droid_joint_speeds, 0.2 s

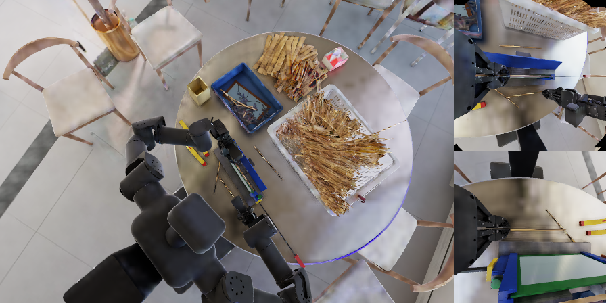R joints -45 -52 86 -135 -35 68 11, 231 -84 47, 1 30 -95, 100 -4 0, 5. L joints -17 46 -33 -128 -20 45 -84, 343 128 173, -4 -46 -89, -100 10 0, 5. Camera 182 -24 1450, 13 16 -98, 78 -62 0

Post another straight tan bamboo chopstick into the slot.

[0.00, 0.00, 0.00, 0.00, 0.00, 0.00, 0.00, 1.00, -0.04, 0.05, -0.05, 0.00, 0.10, 0.00, 0.08, 1.00]
